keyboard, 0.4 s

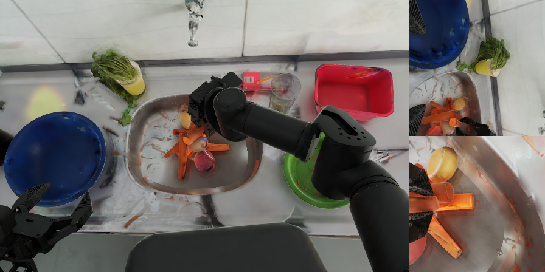R -54 881 344, -10 99 2, 69 9 -72, 24. L -347 658 126, 18 56 81, 98 -1 -21, 95. Camera 958, -5 94 34, 100 5 0

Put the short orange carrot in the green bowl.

R> a1 r44 s2 x24
